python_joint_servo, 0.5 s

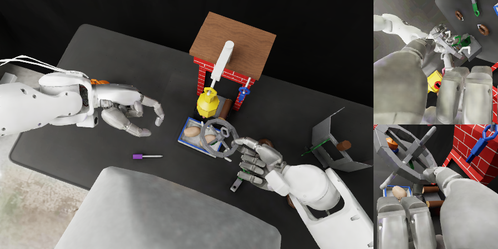R joints 38 -56 38 102 18 -16 -39, 406 -85 202, 32 94 14, 23 -22 95, 8, tips -41 -90 190, -40 -103 191, -22 -77 96, -3 -81 91, 17 -87 82. L joints 105 -65 -37 100 -59 1 29, 363 125 259, -41 -75 -51, 91 -37 -19, 24, tips -41 86 193, -39 116 193, -17 82 97, 2 84 90, 22 86 82. Camera 197 -12 875, 30 9 -95, 28 -96 0
right.servo_j([0.663, -0.983, 0.663, 1.776, 0.318, -0.287, -0.682])
right.gripper.move(0.008)
right.move_thumb(-0.041, -0.090, 0.190)
right.move_index(-0.040, -0.103, 0.191)
right.move_middle(-0.022, -0.077, 0.096)
right.move_ring(-0.003, -0.081, 0.091)
right.move_little(0.017, -0.087, 0.082)
left.servo_j([1.834, -1.130, -0.652, 1.750, -1.022, 0.018, 0.508])
left.gripper.move(0.024)
left.move_thumb(-0.041, 0.086, 0.193)
left.move_index(-0.039, 0.116, 0.193)
left.move_middle(-0.017, 0.082, 0.097)
left.move_ring(0.002, 0.084, 0.090)
left.move_little(0.022, 0.086, 0.082)

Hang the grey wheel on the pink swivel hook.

right.servo_j([1.308, -0.801, 0.135, 1.512, 0.257, -0.213, -0.691])
right.gripper.move(0.000)
right.move_middle(-0.022, -0.078, 0.096)
left.servo_j([1.859, -1.191, -0.590, 1.464, -0.582, 0.507, 0.195])
left.gripper.move(0.027)
left.move_thumb(-0.040, 0.087, 0.193)
left.move_index(-0.039, 0.115, 0.192)
